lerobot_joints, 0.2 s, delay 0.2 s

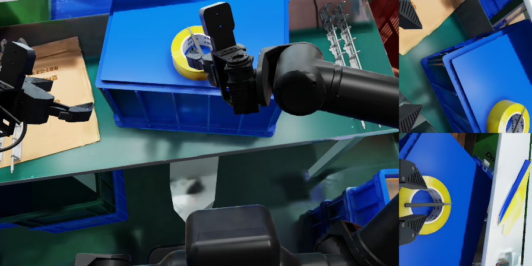R joints 34 -146 -70 -109 -167 23 -56, 497 -4 397, 70 22 -67, 30 -95 0, 42. L joints 9 112 52 -101 111 83 -12, 433 302 352, 47 -33 -82, -57 -82 0, 108. Camera 37 37 1091, 35 -2 -94, -9 -100 -2
{"right_j1.pos": 33.7, "right_j2.pos": -146.3, "right_j3.pos": -69.9, "right_j4.pos": -108.5, "right_j5.pos": -167.1, "right_j6.pos": 22.6, "right_j7.pos": -56.0, "right_grip.pos": 39, "left_j1.pos": 9.0, "left_j2.pos": 111.9, "left_j3.pos": 51.9, "left_j4.pos": -101.2, "left_j5.pos": 110.5, "left_j6.pos": 83.1, "left_j7.pos": -12.5, "left_grip.pos": 100}

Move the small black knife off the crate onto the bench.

{"right_j1.pos": 39.2, "right_j2.pos": -148.4, "right_j3.pos": -68.7, "right_j4.pos": -105.7, "right_j5.pos": -162.0, "right_j6.pos": 21.4, "right_j7.pos": -53.6, "right_grip.pos": 38, "left_j1.pos": 9.0, "left_j2.pos": 111.9, "left_j3.pos": 51.9, "left_j4.pos": -101.2, "left_j5.pos": 110.5, "left_j6.pos": 83.1, "left_j7.pos": -12.5, "left_grip.pos": 100}
